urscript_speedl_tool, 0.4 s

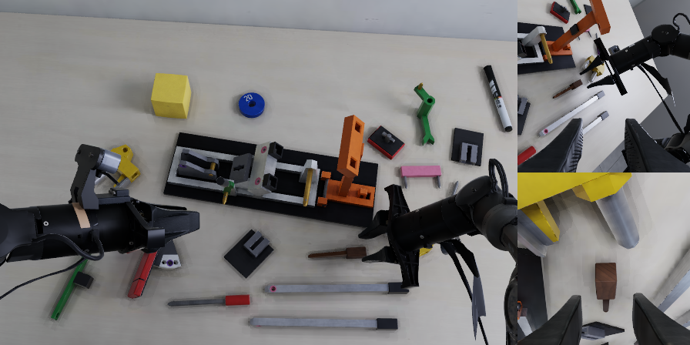R 185 908 269, -57 82 -3, 6 1 -100, 35. L -95 654 230, 83 49 26, 55 -72 -43, 31. Camera 951, 0 91 41, 100 0 0

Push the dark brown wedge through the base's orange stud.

speedl(in_tool([-0.001, 0.000, 0.029, 0.00, 0.00, 0.00]), a=5) # right
rq_move(163) # right
speedl(in_tool([0.000, 0.000, 0.000, 0.00, 0.00, 0.00]), a=5) # left
rq_move(174) # left
